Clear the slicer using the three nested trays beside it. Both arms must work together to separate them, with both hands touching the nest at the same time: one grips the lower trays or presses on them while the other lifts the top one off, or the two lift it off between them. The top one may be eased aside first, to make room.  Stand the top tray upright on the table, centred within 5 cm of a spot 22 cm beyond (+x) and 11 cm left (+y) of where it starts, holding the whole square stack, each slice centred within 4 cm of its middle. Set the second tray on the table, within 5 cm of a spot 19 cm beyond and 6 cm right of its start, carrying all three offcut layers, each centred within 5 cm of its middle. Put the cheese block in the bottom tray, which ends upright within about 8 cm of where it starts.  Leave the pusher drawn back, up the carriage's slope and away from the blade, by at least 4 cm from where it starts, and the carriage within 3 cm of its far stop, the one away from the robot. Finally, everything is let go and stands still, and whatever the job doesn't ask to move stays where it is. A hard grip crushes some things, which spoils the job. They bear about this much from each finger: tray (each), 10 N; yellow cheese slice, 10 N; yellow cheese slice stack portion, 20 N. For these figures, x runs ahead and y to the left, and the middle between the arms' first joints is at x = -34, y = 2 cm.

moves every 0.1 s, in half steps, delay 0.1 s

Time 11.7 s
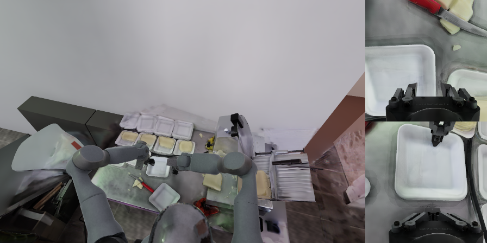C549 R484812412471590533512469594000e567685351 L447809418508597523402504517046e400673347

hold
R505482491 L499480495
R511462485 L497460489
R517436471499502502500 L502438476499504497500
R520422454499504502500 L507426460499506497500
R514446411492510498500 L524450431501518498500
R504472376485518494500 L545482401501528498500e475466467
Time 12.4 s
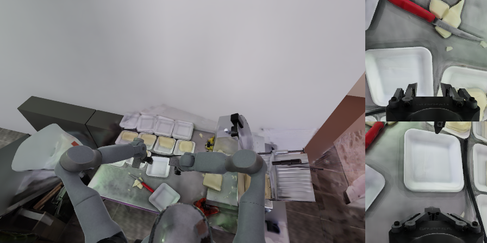C549 R490801404474591532516471594000e573677349 L446796413508597524402503521046e395666341

R498490356481518494500 L552502382499532497500e479474472
R497490357481518494500e484458496 L551500384501532498500
R501490362481520494500e469448498 L550502385501532498500
R503490366484518491500 L551502384499534497500
R505494378484516491500 L546500395499530497500
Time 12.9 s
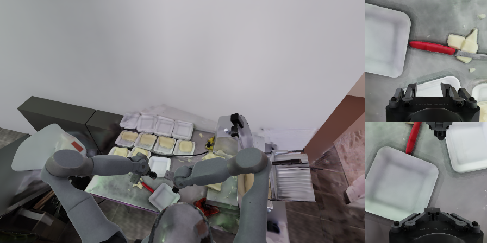C549 R491798372484596521533485593000e574670347 L456795390515596523410503544046e389661334

R499494384485514494500 L542500407500526496500
R498494423490510497500e469468498 L530500432499518497500
R496496451494506499500e470468496 L520500454498510499500
R502496485 L511498481
L505500491
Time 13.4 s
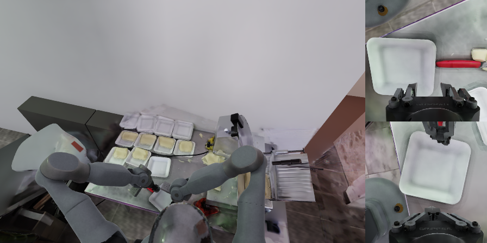C549 R493797348492599511544493589000e568665347 L464795370521596520421504561046e386660332

hold
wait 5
R500516500 L500516500
R500532500 L502532501
R499554497 L503552499500502500500
R497566498 L503564502
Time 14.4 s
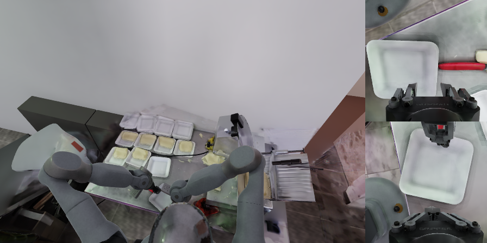C549 R492801348492599512544493589000e567667348 L465799370521596520422504562046e388662334

R499556497 L501552498
R501540498 L500536500
R495518504e504530505 L504516500
R493506505e507522504 L506506497
R489500507 L509500496
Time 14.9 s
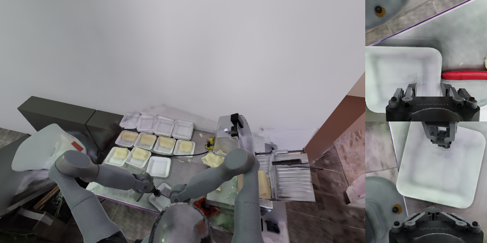C549 R492811347492599512544493589000e565676350 L465809370521596520422504562046e391668339

R490500510 L509500492
R493500505 L507500492
R494500503 L506502494
R494488503 L506490494
R494478503 L506480494
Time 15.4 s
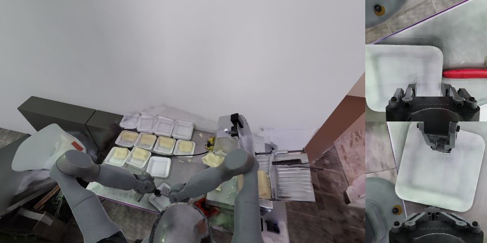C549 R491811348493599511544493589000e565676350 L466808369520596521422503562046e392667339

R494464506 L505468496
R494458506 L503464495
R494464506 L505468496
R495472504 L504474493
R497484505 L504486493
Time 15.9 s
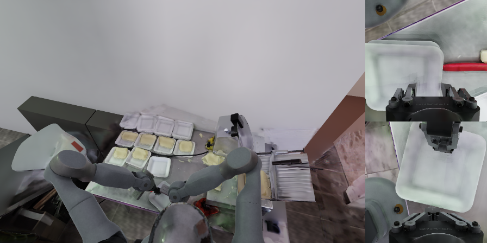C549 R491804348492599511544493589000e566672349 L466801370520596521422503562046e390664336

R496492507 L504496493
R495496504 L504500493
R495496504 L504500493
R495496504 L503500495
R495496504 L504500493
R495498504 L503500495
R498498503 L503500495
R498498503 L505500496
R498498503 L505500496
R496498502 L502500497
R496498502 L502500497
R496498502 L502500497
R498498503 L504500498
R498500503 L504500498
R496500502 L502500497
R507500520503496499500 L511502509498496499500
R519500536503494499500 L518502522498492499500
R540502571505494499500 L531504546500486500500
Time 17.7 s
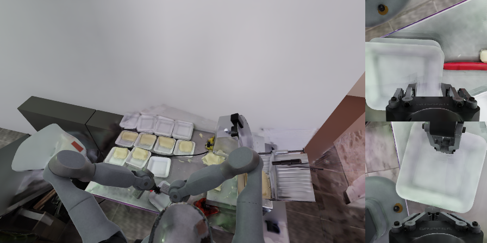C549 R492803349492599511542493591000e567670348 L467800371520596520420504560046e391663337

R553504593507490495500e515470490 L540506560499478502500
R559506603507490495500e502460489 L546504568497476501500
R558502607510490494500 L548504569498476499500
R557502606509490496500 L549504572500476500500
R554502603509490496500 L550504570499478502500
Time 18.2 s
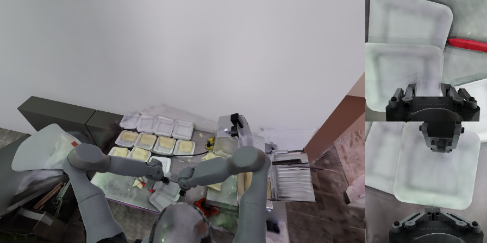C549 R505804370495599515531487594000e571665346 L476801385515597522409504542046e403666346

R554504603509490496500e484478496 L550502573500478500500
R549504600506488497500e478482499 L549502575500476500500
R546504593506488497500 L548502569500478500500
R540506583506490497500 L546502565500480500500
R523520552503494499500 L532514544500486500500
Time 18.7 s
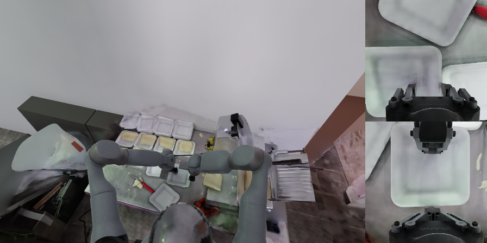C549 R519805395497598521520480596000e570663346 L487803401509597522403504522046e417671354

R509534528 L521526528503492499500
R497538505 L509532512
R495536497 L508530507
R500524493 L501514505
R506512490e516512500 L497502505
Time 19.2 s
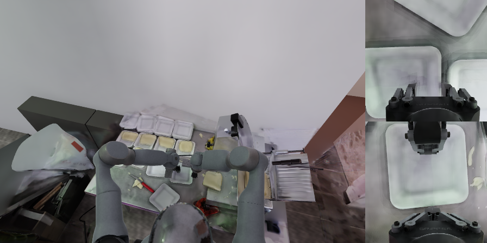C549 R523811401497598522518479596000e569668347 L490810405508597523401504516046e423676357

R511506488e523508497 L494498506
R513506485 L487500506
R510506487 L486498508
R508506491 L488498509
R507506492 L491498508
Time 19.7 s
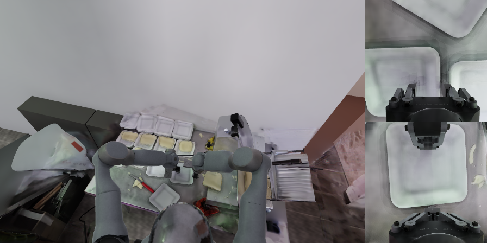C549 R524811401496597522518479596000e572669347 L490810405509597522402505517046e423677357

R507506492 L491498508
R507506492 L491498508
R507506492 L490498510
R504504493 L491500508
R503502495 L494500506
L496500502
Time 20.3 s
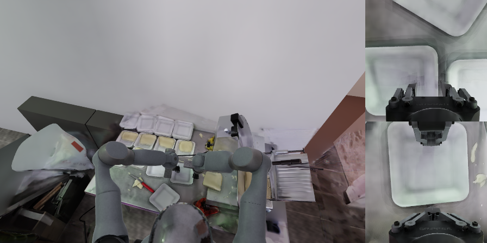C549 R524812400496598522518480596000e572668347 L489810405508597523402504517046e422676356

hold
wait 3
R500480496 L498480496
R501460491 L498462492
R500424488503498499500 L498422480
R498400483 L497394468
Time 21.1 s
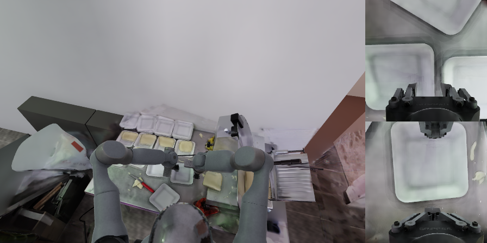C549 R525807398497598521518480596000e574664345 L487804405507597523401503516046e420672355

R500382484503498499514 L508378466498502492500
R503378486503498499508 L519380458495502485500
R508366493505498496513 L538412462492500470500
R514356496506498494508e492392429 L560442468489498459500
R512350503507496495518e484390419 L560470468485496457495
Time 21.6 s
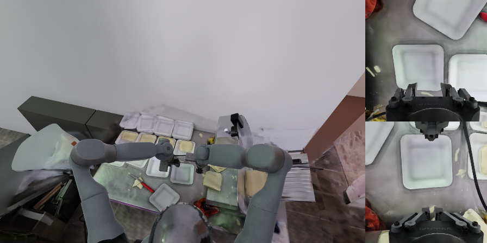C549 R528777394499597522517478596011e578642333 L492777397523595520403520515046e406660346

R519352504508496493514 L566476473488498456495
R522354501508496493519 L562484473488498456495
R525354501508496493513 L563484474488498456500
R534354497509496492518e483424400 L563484474486496455500
R542358494509498492512e481432397 L562484476487496458500
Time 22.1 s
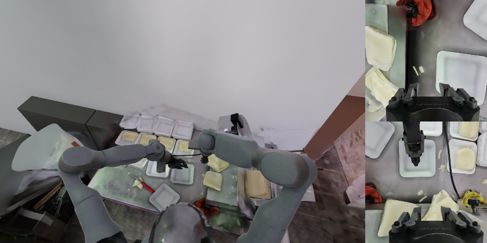C549 R533741392504596527512473595038e577620312 L509771391559580511419558509040e395669342

R561366486510498490514 L560482477487498458500
R570372483510496490509 L560480479488498456500
R583384472509496492509 L554486482488496461500
R593394466509496492505 L548488484490496465500
R605412459508498491500e529486390 L534490489493498475500
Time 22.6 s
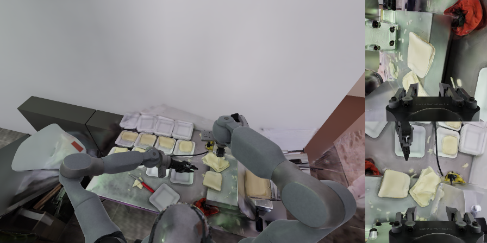C549 R551709387511593534506465594056e579609285 L524766386584554506446584499040e391681342

R611422455509498489500e532496392 L520494493496498484500
R619434453510498490500 L513494498498498492500
R620442451509496492500 L505500499e509488505
R623454451508496491500 Le510482506
R622460452508498491500
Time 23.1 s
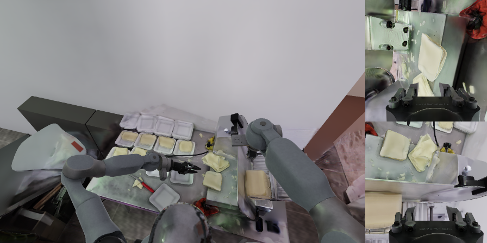C549 R581692376519589541499458591058e589610260 L528765385589545506455589496040e391684342

R623476455509498492500
R625488459510496490500e568556421
R623512462509496492500e574564432
R617526468509496492500
R608532472508496491500 Le509484505
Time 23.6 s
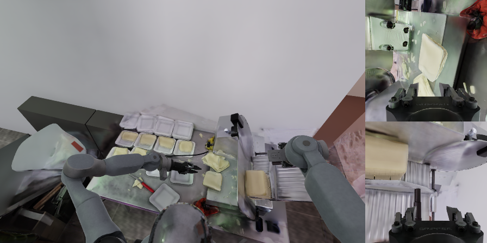C549 R614689366526583549491451587058e603621240 L528764385589545506455589496040e392683343

R597532475507496492500 Le509484505
R567524481505498496500e532544468
R540516486e524532479
R515506497
R507500500
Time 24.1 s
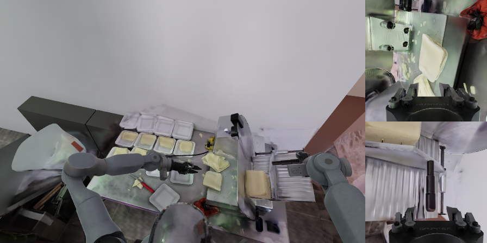C549 R632695361529580553487449585058e610631232 L528764385589545505455589496040e393681343

R502494501
R502496501
R502496501
R502496501
R502496501
hold
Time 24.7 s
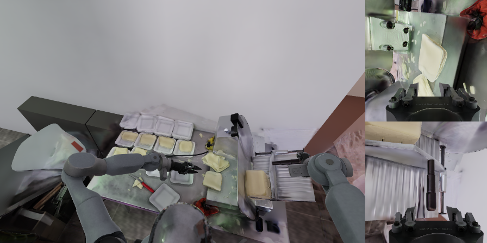C549 R633695361529580553487448585058e610632232 L528765385589545505455589496040e393682343

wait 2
L501506498500504493500
L503512495499510486500
L503532495497516477500
L505538496496520467500
L503548499495522465500e564566537
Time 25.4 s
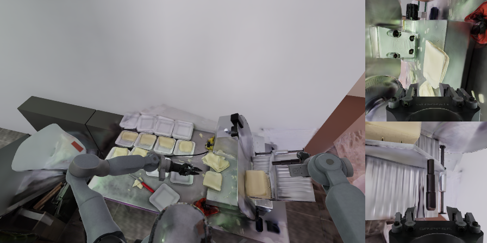C549 R633695361529579553487448585058e610632232 L530766382595531495469595499040e397689346

L502548504496520463500e583570541
L501548505497520468500
L497550505498518471500
L519532506499510481495
L539524500501504494495
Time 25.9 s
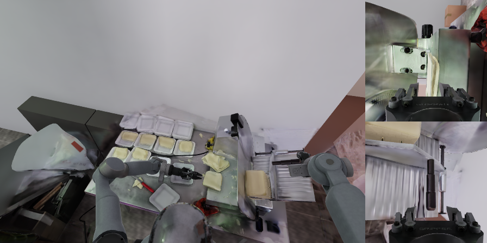C549 R633695361529579553487448585058e610632232 L533775379597499476500600498039e416706354

L542508494501500498495
L536506489501500503495
L525502493499500502495e537482512
L517498494500502500495e541480512
L506506494502502501495
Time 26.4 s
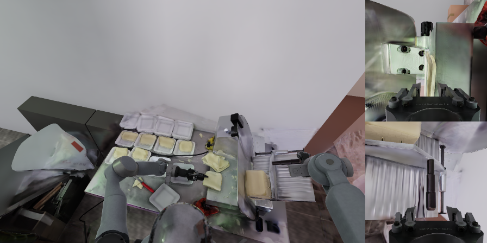C549 R633695361529579553487448585058e610632232 L542777378597497475502600498032e428707357

L500504500500500500495
L500502500500500500495
L500502500500500500495
L498502499500500500495
L498502499500500500495
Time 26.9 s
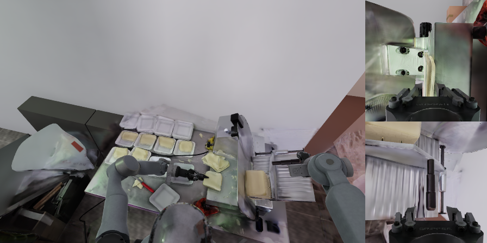C549 R633695361529579553487448585058e610632232 L542777378597498475502600499024e430706357

L500502500500500500495
L500502500500500500495
L500500500500500500495
L500500500500500500495
L500500500500500500495
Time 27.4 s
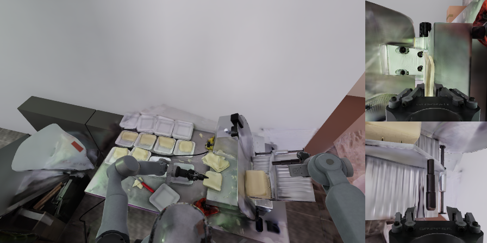C549 R633695361529579553487448585058e610632232 L542777378597498475502600499017e430706357

L500500500500500500495
L500500500500500500495
L500500500500500500495
L498488499500500500508
L496478500
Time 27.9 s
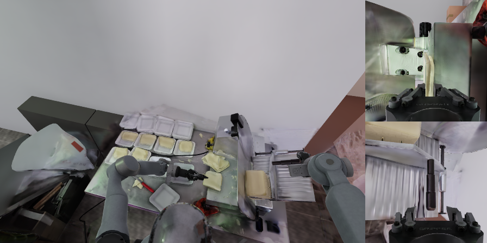C549 R633695361529579553487448585058e610632232 L542777378597498475502600499015e430705357

L495472501
L495472504e501468505
L496484502e507478504
L500494500
hold
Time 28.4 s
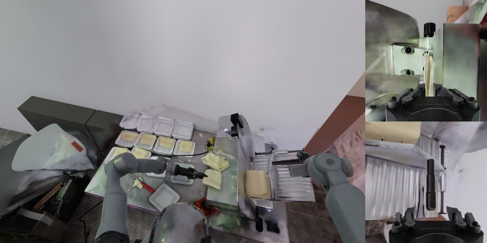C549 R633695361529579553487448585058e610632232 L541773378597498475502600499015e429700358

hold
hold
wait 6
R506516510501500498495 L483498506
R513532521501500498495 L466494511
R517558531499500502484 L428492530499498502500
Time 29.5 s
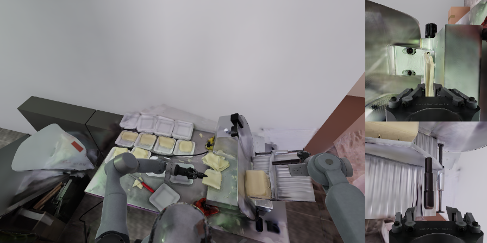C549 R634694362530578554486447584057e611632232 L541772378597497474503600498015e429700358

R524570539499500502487 L398488541501494503500
R522560531497500501486 L392498547500474504500
R514544520496500502493 L403508541497458505500
R506520510499502502460 L417518519493452505500
R502508504500502500463 L428520514492448507500
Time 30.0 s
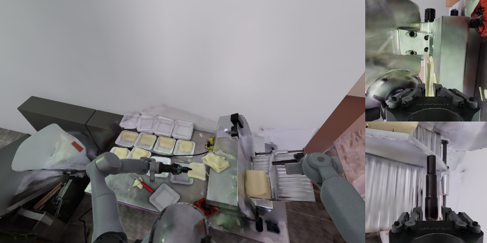C549 R638708370529579554486448584031e616633241 L516771390600500497500600498015e410694353

R500502500500500500476 L433518512492446507500e431472463
R500502500500500500476 L434516511493446505500e444478465
R512494495500500500476 L435520509494448506500
R526486492 L433522512493448505500
R544474488 L432520514493446505500
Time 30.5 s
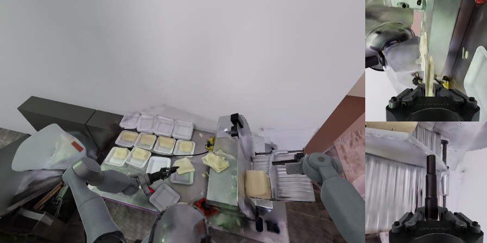C549 R639708370528579554485448584025e617634241 L497776397588507546496600493015e393690344

R559466485 L433520512492446507500
R563464495 L435520513493446505500e488516489
R562466505 L436518514495446504500e502522501
R549474540 L439522514494448506500
R539482569e524502567 L438520515493448505500
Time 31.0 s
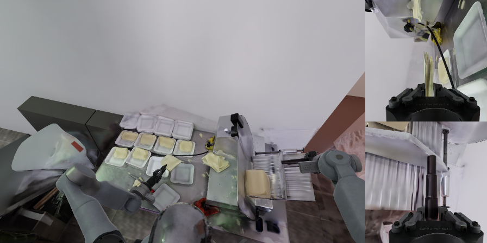C549 R648702370528580553485449585025e617634241 L478782404553515584495599485015e388694339

R530488577e522502575 L440518516494452506500
R527490573 L444518517495454504500e540524527
R523490552 L461534517491466504500e556508544
R521492535 L484546516490482506500
R518492522 L484560516488490505500
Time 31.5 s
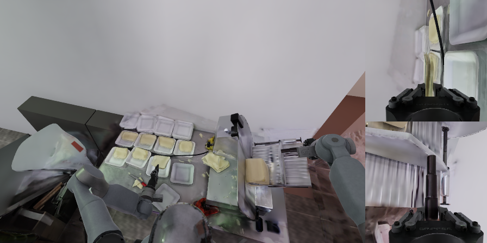C549 R652701385528580554485448584025e620634256 L465789408516524596498597476015e394702343

R517492519 L495568513485496503500e543498529
R518492517 L498552511487498502500e548486532
R519492520 L500530512494502503500
R519490527 L496514507496500502514
R520490534 L496500502496500502500e527472518
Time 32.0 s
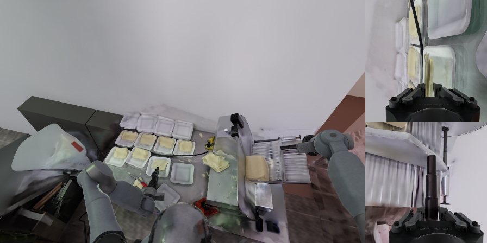C549 R652701389528580553486449585025e620633262 L463802410513534593497594466017e402702348

R525490565 L501494503495500501509e534460524
R528490583 L503492502
R532488597e494508598 L499500497490502501500
R531488599e492514599 L499506495485500503500e529450517
R531488594 L498502496475500504510e540420518
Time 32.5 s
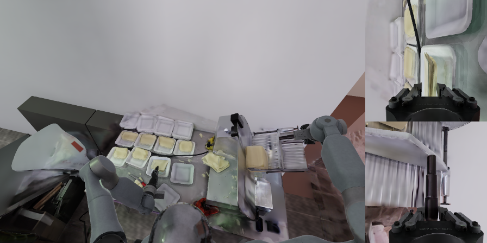C549 R655700407528580553486449585025e618633278 L463802411512540591496591460028e407693351

R531488591 L505506491465502505510
R527488569 L499500486463500504509
R524490546 L498502476463502504500e532404497
R515492522501502498526 L495490465470502504500e535408495
R508496509501502498526 L493478457476502505500
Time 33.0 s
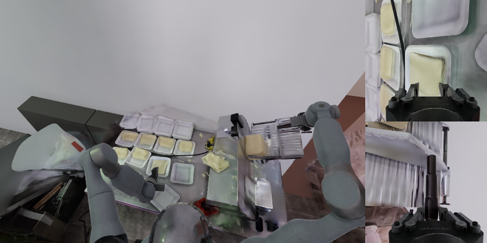C549 R659700424528580553485449585026e614635296 L463803407510566574493575434038e413672353

R502482492501502498531 L494484455485500503500
R490472481500500500516 L497486466490500501500
R476450461499492495526 L496498479495500501500e530470501
R464440447494484490521 L496498495e543476506
R449462452488470481519
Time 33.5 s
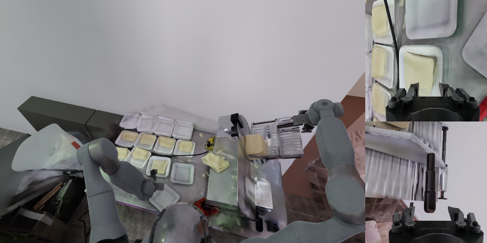C549 R657692419530579554481450584069e614632291 L462799399509574567492568427039e417660351

R445488466486460476509e506490457
R443506470483458477511e509496464
R441504471483458477508 Le523490504
R440500472483458477510 Le528490504
R440504472483458477507
